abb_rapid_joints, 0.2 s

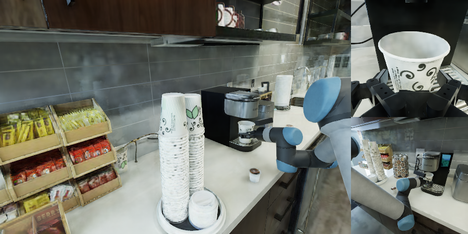R joints -222 -47 101 -213 -61 -10, 731 -320 94, 93 -19 -31, -20 -98 0, 85. Camera 164 510 516, 81 -51 -31, -55 -83 -6
MoveAbsJ [-222.1,-47.4,101.1,-213.0,-61.3,-10.4], vmax, fine, tool0;
g_MoveTo 84.7;

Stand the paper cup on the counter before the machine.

g_MoveTo 76.6;
